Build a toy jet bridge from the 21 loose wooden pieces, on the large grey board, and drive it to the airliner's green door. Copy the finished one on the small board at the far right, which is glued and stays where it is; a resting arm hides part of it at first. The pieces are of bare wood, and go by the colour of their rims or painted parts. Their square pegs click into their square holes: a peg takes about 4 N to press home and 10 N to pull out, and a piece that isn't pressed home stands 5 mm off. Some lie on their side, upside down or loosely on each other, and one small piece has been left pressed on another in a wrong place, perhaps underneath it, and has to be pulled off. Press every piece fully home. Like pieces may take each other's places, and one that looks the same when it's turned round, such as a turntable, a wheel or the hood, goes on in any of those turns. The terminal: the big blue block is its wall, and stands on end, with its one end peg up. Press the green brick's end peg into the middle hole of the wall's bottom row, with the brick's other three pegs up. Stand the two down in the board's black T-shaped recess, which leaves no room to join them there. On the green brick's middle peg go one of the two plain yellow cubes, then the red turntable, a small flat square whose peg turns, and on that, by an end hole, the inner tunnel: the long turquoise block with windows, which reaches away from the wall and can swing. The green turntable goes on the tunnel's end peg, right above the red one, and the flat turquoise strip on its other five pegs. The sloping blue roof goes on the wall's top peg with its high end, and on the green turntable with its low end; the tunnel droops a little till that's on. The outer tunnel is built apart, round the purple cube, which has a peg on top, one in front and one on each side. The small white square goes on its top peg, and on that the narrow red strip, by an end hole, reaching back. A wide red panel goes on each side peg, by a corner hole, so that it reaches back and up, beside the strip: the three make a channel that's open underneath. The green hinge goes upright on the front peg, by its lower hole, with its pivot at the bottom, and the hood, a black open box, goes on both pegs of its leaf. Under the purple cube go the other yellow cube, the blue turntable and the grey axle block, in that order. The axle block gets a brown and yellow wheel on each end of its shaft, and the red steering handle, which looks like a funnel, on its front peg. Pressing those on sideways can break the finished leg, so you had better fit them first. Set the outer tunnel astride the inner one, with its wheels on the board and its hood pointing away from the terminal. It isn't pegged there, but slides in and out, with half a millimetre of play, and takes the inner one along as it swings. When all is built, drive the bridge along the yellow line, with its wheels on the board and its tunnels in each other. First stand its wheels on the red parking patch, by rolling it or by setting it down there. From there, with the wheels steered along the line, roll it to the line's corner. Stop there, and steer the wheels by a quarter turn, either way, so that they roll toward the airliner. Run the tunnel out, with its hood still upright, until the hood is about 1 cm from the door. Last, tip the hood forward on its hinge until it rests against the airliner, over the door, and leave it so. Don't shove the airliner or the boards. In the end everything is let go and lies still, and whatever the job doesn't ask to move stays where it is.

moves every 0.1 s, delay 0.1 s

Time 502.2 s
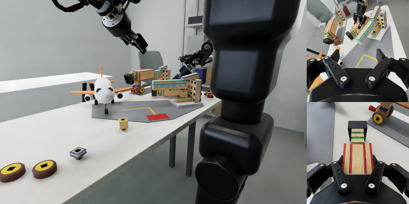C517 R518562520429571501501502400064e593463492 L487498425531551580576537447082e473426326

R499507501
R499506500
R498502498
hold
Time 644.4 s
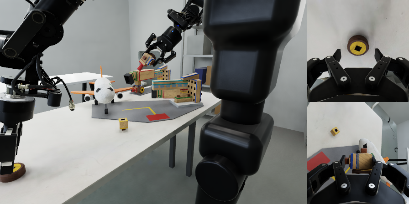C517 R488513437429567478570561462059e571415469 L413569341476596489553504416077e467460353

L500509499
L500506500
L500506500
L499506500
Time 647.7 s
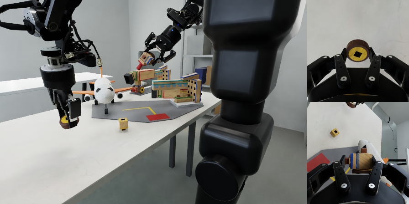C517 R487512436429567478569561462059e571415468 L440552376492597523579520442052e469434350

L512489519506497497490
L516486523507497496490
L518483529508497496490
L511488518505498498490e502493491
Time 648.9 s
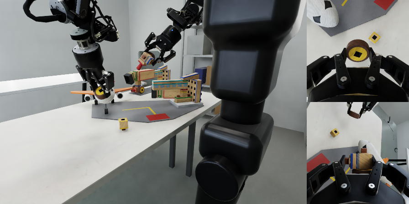C517 R487512436429567478569561462059e571415468 L459535402504588547586520454052e472425345

L512486516505500498490
L516482521506500497490
L519478526508501496490
L512485517505501497490
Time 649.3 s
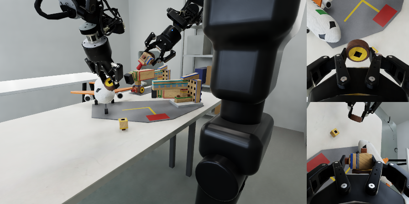C517 R487512436429567478569561462059e571415468 L466528410508584554587520456052e473423344

L512485516505501497490
L517482520506501497490
L521478523507502497490
L513485515505501498490e501499494
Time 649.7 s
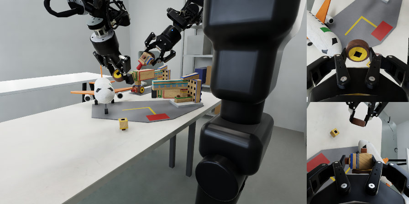C517 R487512436429567478569561462059e571415468 L473521417513579560588519456052e474421343

L512484515504501498490e501499494
L516481518505502498490
L522477522507503497490
L514484514505502498490
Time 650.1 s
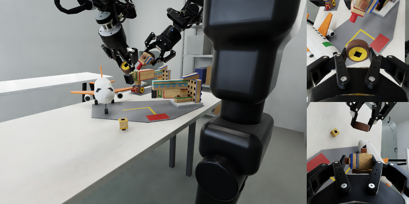C517 R487512436429567478569561462059e571415468 L479514424517574565587519455052e475420342

L512486512504502499490
L513485513504503499490
L514484514504503499490
L512487511503502499490
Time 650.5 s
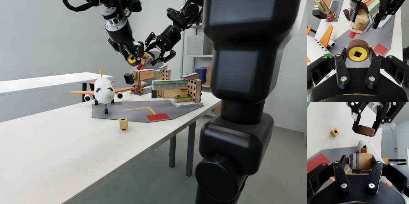C517 R487512436429567478569561462059e571415468 L484508429521570568586520453052e475419342

L510490508503502499490
L506493505
L505495506
L505496506501501500490
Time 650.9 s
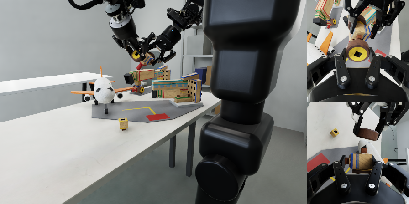C517 R487512436429567478569561462059e571415468 L488505431523568570586520453052e476418343

L506497506
L506497506501501500490
L506497506501501500490
L505498505501501500490
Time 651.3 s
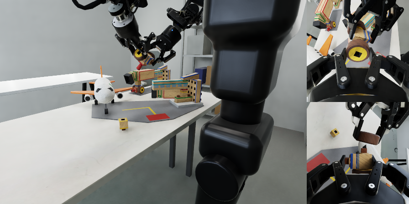C517 R487512436429567478569561462059e571415468 L490504433524567570585520452052e476418344

L503498503
L501499502
hold
hold
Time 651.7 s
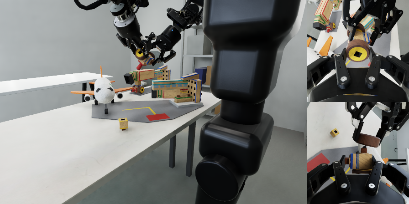C517 R487512436429567478569561462059e571415468 L490504434524567571585521452052e476418344

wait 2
R501500499500499499490 L501500502
R501501497 L502501503501500500490
R499499497 L502502503
R499499496 L502503502
R499498498 L502504500
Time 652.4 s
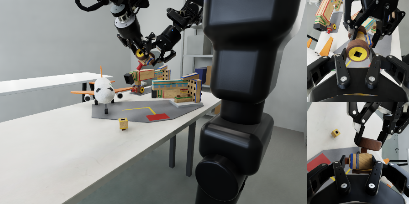C517 R487512435430568477570561463059e571415468 L491504435524566571585521452052e476418345

R499496499 L501504499
R499494499 L501505497
R498492499 L500505497
R498494498496500503490 L500504498503500498490
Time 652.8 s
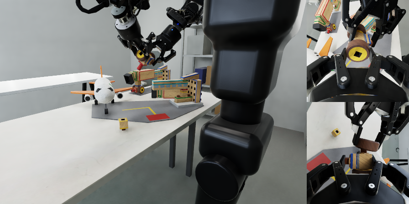C517 R487511435430568477570560463059e571415469 L491506435524565572585522452052e475420345

R498496497493500504490 L501502499506500497490
R498497496491500504490 L501503499507499496490
R497497495491501504490 L501503500507498497490
R497497495491501504490 L501503500506498497490
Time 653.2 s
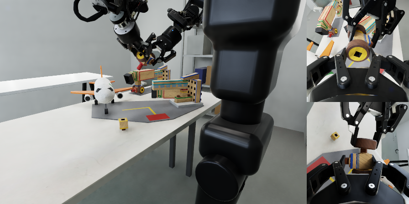C517 R487511435427562472567559455059e572418472 L491506435525556579587523455052e473423344

R498498493492500504490 L502502500506499496490
R498498494495499503490 L502499500504500497490
R499499495497499502490 L502498501
R499498496 L503497502
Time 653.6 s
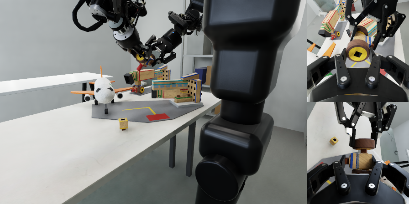C517 R486512434425559470565558452059e572420474 L491506435526553581588522457052e472425343

R499498496 L503497501
R500497496 L503497501
R500497496 L504497501
R500497496 L504497501
R500497496 L503497501
R499497496 L503497502
R499497496 L503497502
R500497496 L503497502
R500498496 L504497501
R500498496 L504497501
R500497496 L503497501
R500497496 L503497501
R500498496 L500498498
R499498496 L497499495500500500490
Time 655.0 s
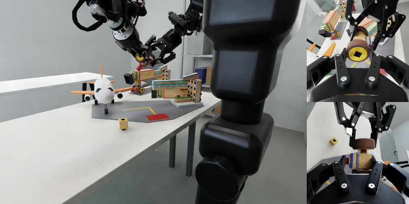C517 R486511434425558469565558451059e572421474 L490506435526553581588522457052e472425341

R499498497 L495497491
R500499498 L493494488
L490485489
L487477492
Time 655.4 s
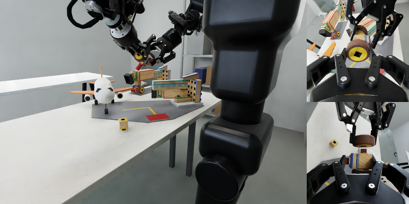C517 R486511433425557468565558452059e572421474 L489503431527553580587521457052e473424338

L489479497
L492487499e502499488
L497495499e500502493
L498498500
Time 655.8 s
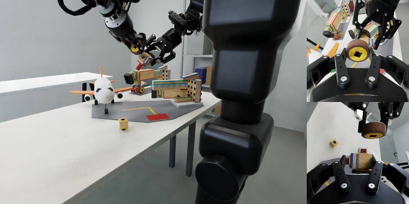C517 R486511433425558468565558452059e572420474 L486497430526553581588522457052e474422334

hold
hold
R503502505503497499490 L504505501497503504490
R505503508506495498490 L508509502495505507490
R503501509505496499490 L509506504496505506490
